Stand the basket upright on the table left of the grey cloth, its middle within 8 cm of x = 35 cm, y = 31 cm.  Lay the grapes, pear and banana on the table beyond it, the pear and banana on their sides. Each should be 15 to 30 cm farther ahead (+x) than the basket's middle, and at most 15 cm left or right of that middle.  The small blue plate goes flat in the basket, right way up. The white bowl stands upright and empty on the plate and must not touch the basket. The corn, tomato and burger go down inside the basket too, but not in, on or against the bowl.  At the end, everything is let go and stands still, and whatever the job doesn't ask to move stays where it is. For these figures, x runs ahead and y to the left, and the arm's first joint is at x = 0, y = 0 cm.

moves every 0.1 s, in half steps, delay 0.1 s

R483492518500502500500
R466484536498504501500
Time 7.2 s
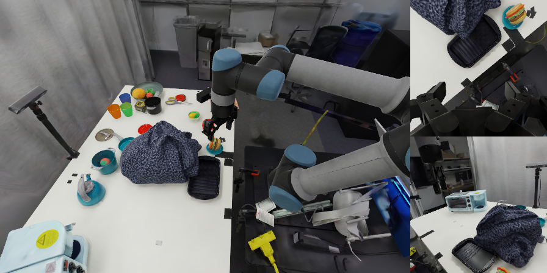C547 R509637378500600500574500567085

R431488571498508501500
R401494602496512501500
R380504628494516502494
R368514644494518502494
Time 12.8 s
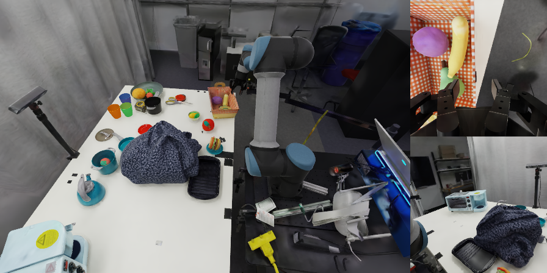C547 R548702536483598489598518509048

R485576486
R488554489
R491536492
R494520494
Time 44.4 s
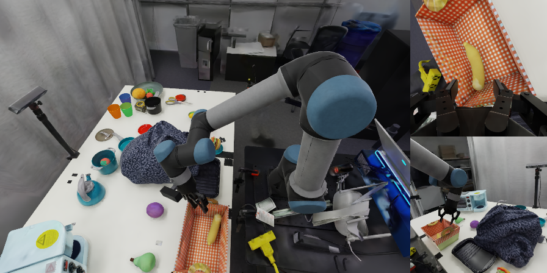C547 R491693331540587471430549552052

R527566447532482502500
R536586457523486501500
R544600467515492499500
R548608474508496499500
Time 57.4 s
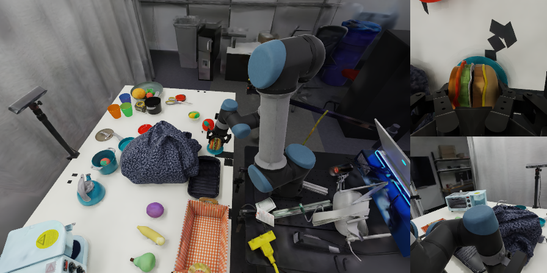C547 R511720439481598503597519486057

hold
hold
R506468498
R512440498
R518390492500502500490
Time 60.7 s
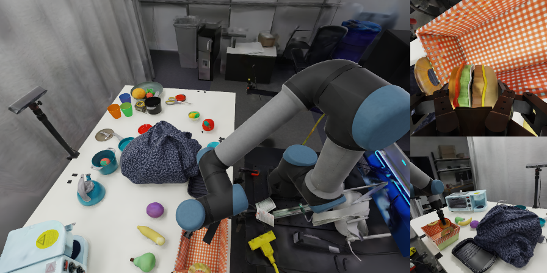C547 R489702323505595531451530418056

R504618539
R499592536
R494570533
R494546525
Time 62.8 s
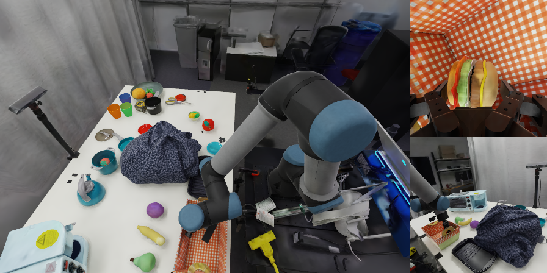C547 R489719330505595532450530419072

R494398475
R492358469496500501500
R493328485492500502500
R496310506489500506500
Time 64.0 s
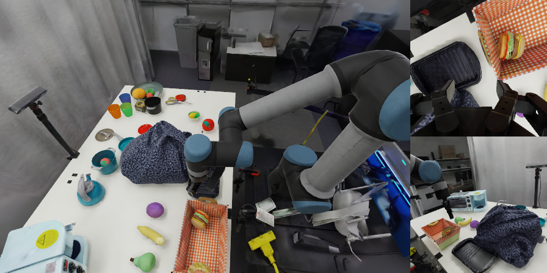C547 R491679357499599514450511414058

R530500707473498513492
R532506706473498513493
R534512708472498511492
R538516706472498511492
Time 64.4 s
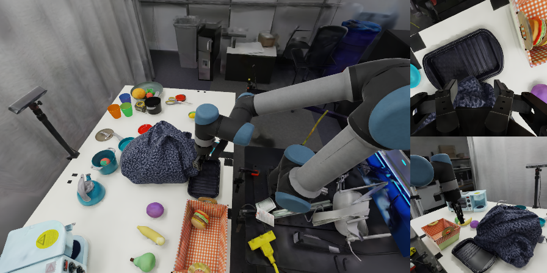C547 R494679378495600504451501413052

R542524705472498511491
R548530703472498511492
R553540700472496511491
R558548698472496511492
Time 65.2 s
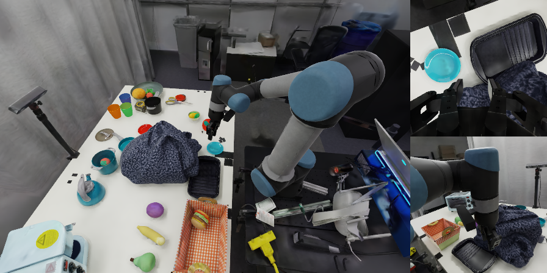C547 R506689428486597479455475414035

R574594650474498511493
R569594635476498510493
R557590610480498509495
R546588588483498506500
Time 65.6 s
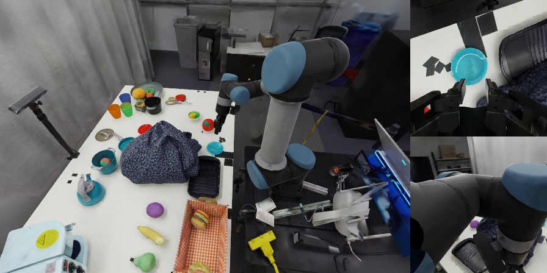C547 R514699444483594470457465417029

R529574558489498504500
R518564534492500502500
R508544518
R503528510
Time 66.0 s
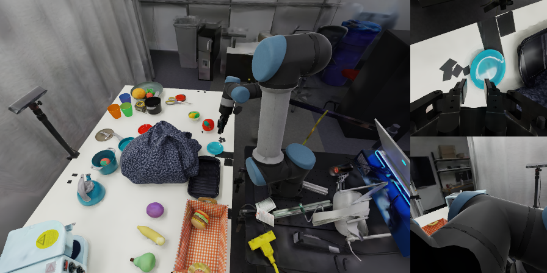C547 R518709452482592464458460419026

R502516506
R501508504
R501504502
hold
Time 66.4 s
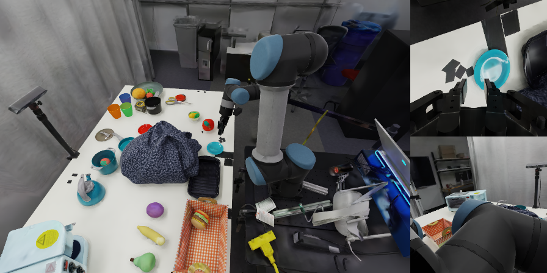C547 R519711453481591464458459419026

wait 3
R494516487
R488534477
R483554468
R481570462
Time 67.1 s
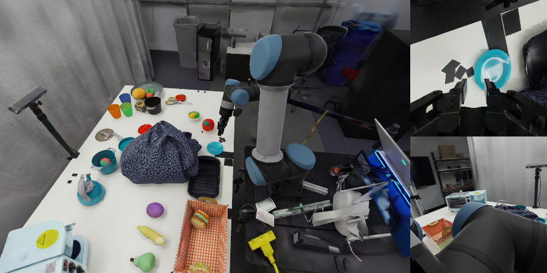C547 R518713452481591464458459419026

R482572464
R485568467
R487554475
R491542480
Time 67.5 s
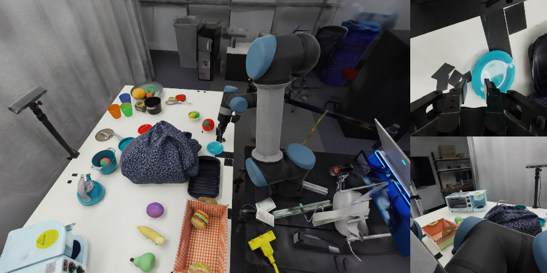C547 R516722448481591464458459419026

R493528485
R494518489
R496510493
R498506494
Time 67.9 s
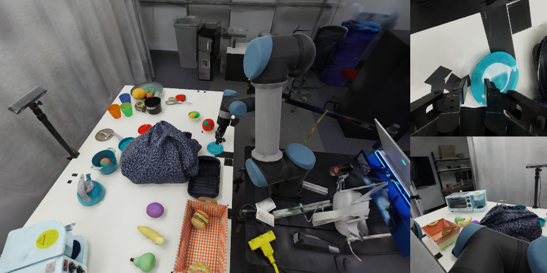C547 R515725447481591464458459419026

R499502496
hold
hold
R500500500500500500493
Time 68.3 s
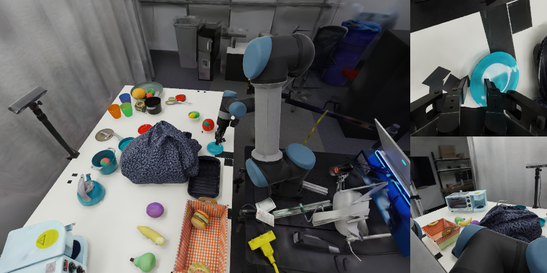C547 R515725446481591464458459419026

R500500500500498500493
R500500500500498500490
R499502498500498500490
R500500500500500500494
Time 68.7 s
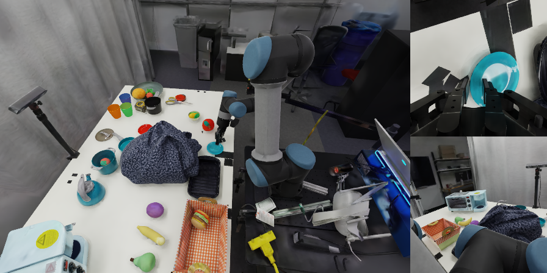C547 R515725446481591464458459419019

R500498500500500500495
R501494502500500500495
R501490502
R501486502500500500495
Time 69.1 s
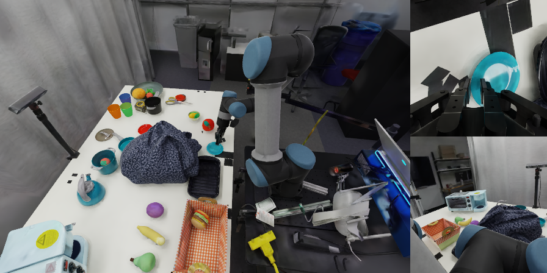C547 R515725446481591464458459419015

R501482502500500500495
R501478504500500500494
R499476504502500499494
R499472504503500501487
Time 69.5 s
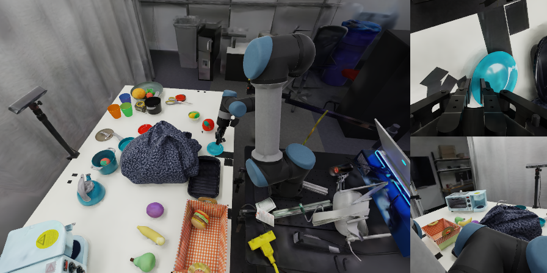C547 R515724445482591463458459419012

R500470506503500501488
R500474506503500501488
R500480506
R500486506
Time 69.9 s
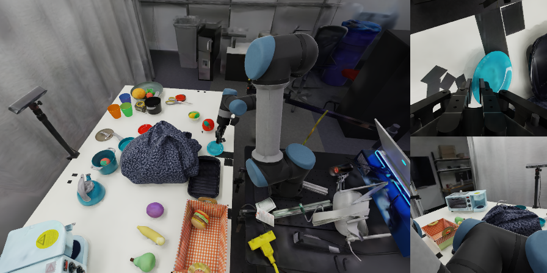C547 R515722445482591463459459419011

R500490506
R500492506
R500494506
R501496504
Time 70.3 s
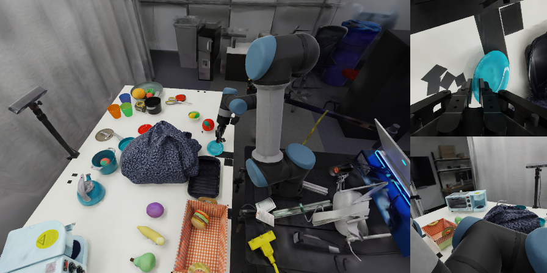C547 R515720446481591464459459419010

hold
hold
hold
hold
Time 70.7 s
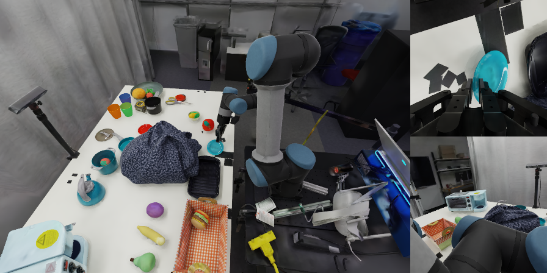C547 R515720446481591464459459419009

hold
R499490498
R499478498
R499460498
R499448498
R500432500
R500420500500500500493
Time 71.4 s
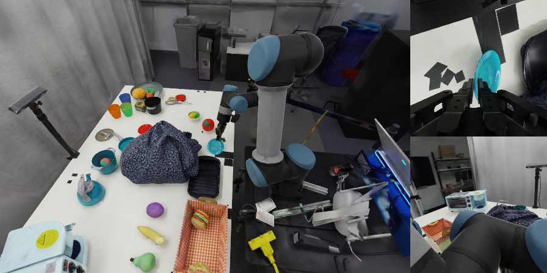C547 R515715446481591464459459419006

R497392484499500498494
R494366468499500498494
R486354427
R479352391502498499494
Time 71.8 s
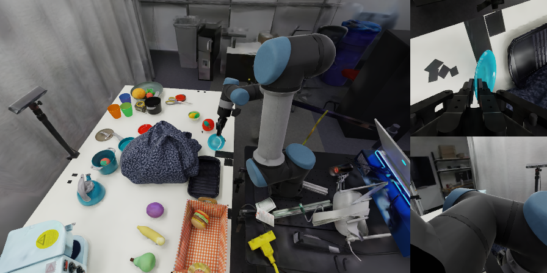C547 R515704445481591464458459419006

R472362358502496499494
R471374333
R470396312502494499494
R470412299
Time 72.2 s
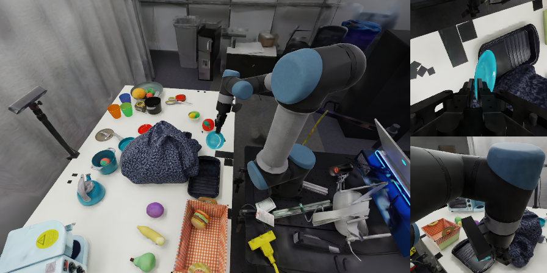C547 R512686430482592465459460418006

R471432289501494497494
R473446282501494497494
R475460277501494497494
R477470274501494497494
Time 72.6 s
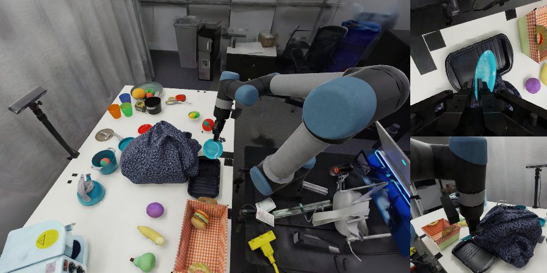C547 R508676403483592466461462416006

R478480273
R480486273501496497494
R482492272501496497494
R482496272501494497494
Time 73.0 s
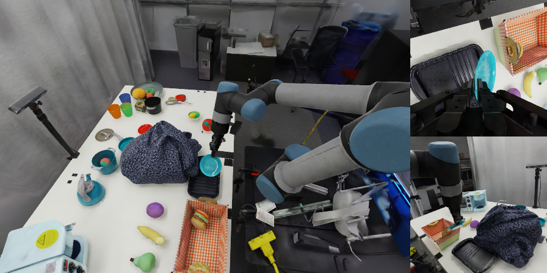C547 R504673376485593466462463415006

R482498272502494499494
R484500272502494499494
R485508275
R486514277501496497494
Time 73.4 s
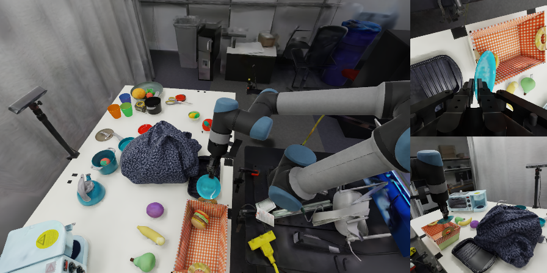C547 R501672350485593467464464414006

R486530284501496497494
R487542292
R488568310501496497494
R488590329
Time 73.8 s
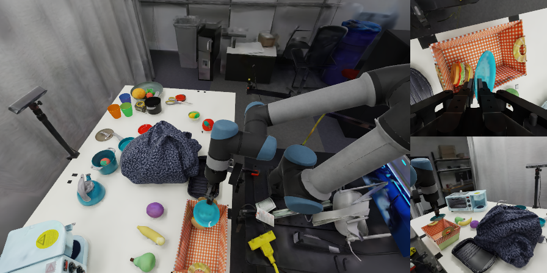C547 R499676324487594467465465413006

R493618370
R497640406502496499494
R500654443
R505662469
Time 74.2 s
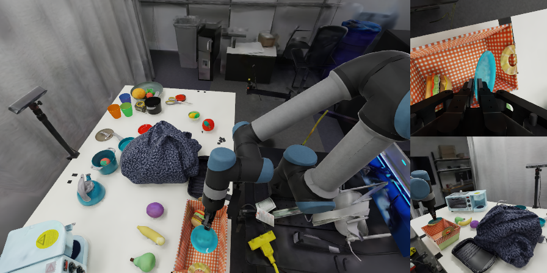C547 R498687311487594468466465413006

R505652484
R508638491
R509616495
R510596497
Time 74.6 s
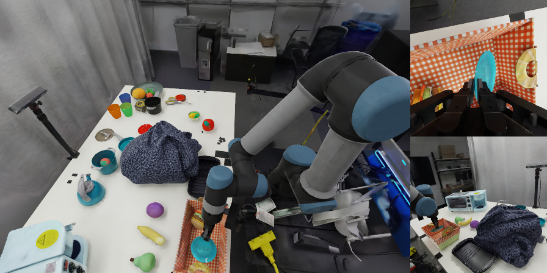C547 R497705308487594468467465412006

R508578498
R508566499
R508556499501500497514
R508548499501500497506
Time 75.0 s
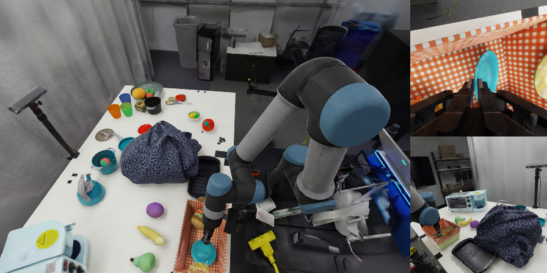C547 R497715308486594468467465412007

R508544499501500496509
R510540499501500496509
R510538499499500496507
R508534498499500498508
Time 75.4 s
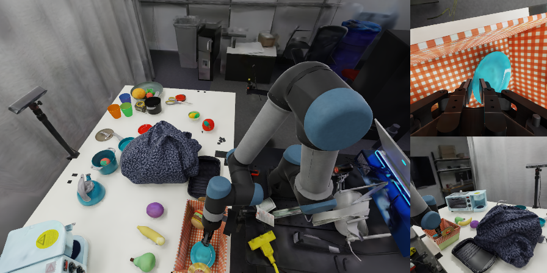C547 R497719308487594468467465412014

R508528498499500498511
R508522498499500498510
R506516500501500497505
R506512500
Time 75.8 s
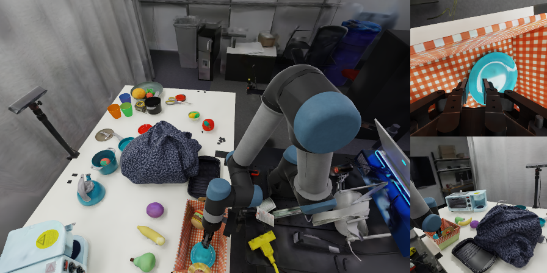C547 R497722308487594468467465412023

R506510500
R506508498
R506506498
R504504499
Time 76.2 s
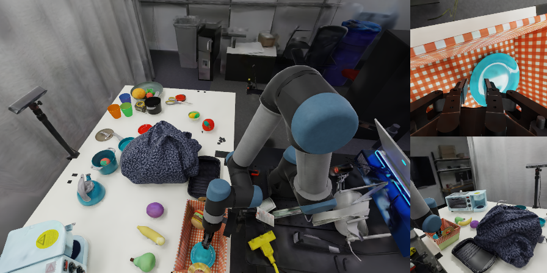C547 R498723308488594468467466412026

hold
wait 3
R503472510
R506444519
R514398542500498500500
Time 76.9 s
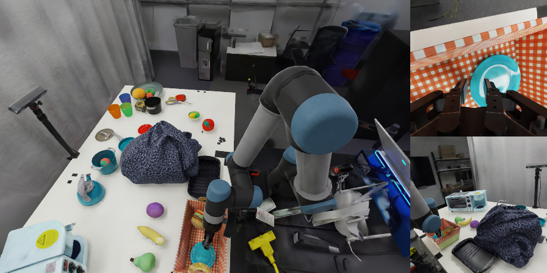C547 R498722308488594468466466412026

R519362563500494500500
R525340591500488500500
R530332612502480499500
R535342638504470499506
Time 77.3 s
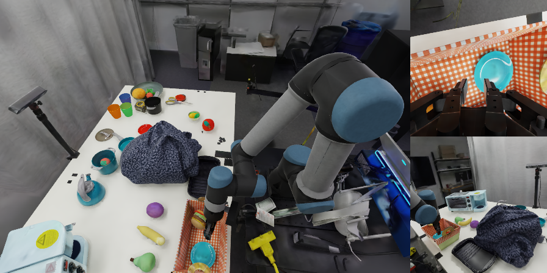C547 R500708315489594468468467411026

R536354656506460498506
R535378678508450498511
R535398691510442497511
R535426703510434497511
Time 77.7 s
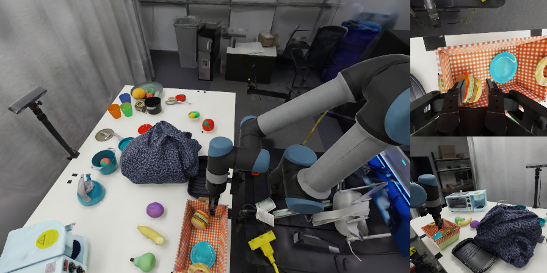C547 R504689336496595470485470406031

R534446712511430496510
R531466717511426496511
R530478722514422498510
R527486725515420499511
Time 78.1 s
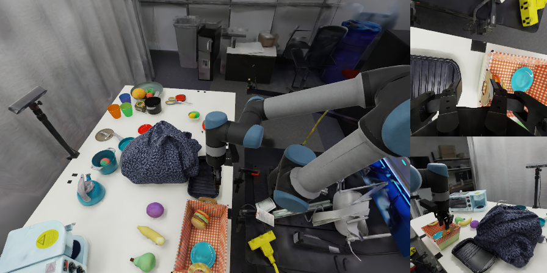C547 R507684358505597474509474404041

R523490726515420499510
R520492727515420501511
R515492727513420502510
R509490726514420504511
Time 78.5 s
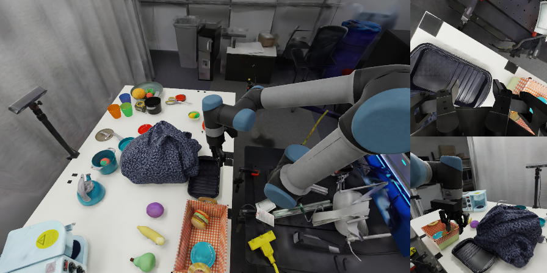C547 R510683388512598485544481412051

R503490728514418504511
R497486728515418506511
R491484730515418506511
R484482728513420508512
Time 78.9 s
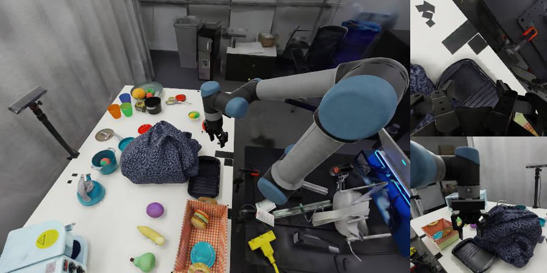C547 R510682415514599495572486432062

R479480726511420509510
R473480726512420511512
R468484725510420511510
R465500722510422511510
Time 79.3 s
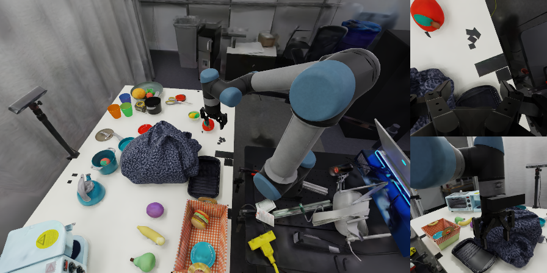C547 R507680441510599504591492459072

R464516718510424511509
R469546693508434510508
R473572669505444509507
R480588626504460507500
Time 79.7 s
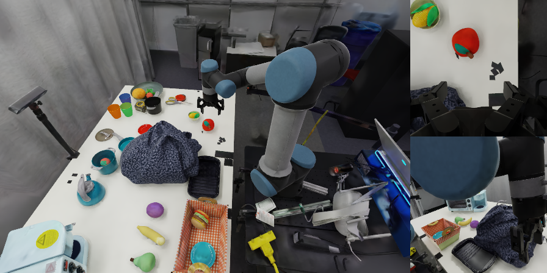C547 R503682463504600509599497484081

R487598590502474506500
R492588559501484504500
R497574537501492502500
R499550521
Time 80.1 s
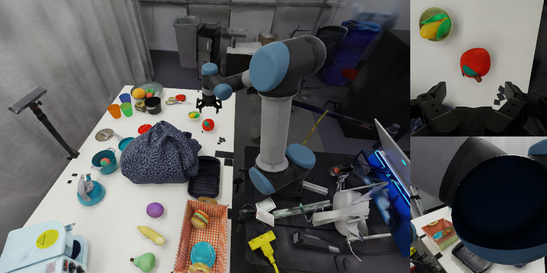C547 R501694476500599510600500498084

R499532511
R502518506
R503508503
R503504501
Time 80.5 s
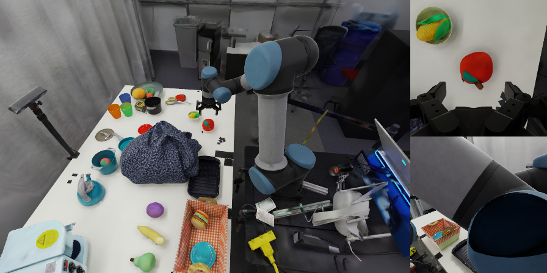C547 R501697477500599510600500499084

hold
hold
R502530506
R502556512500498500500
R501586515
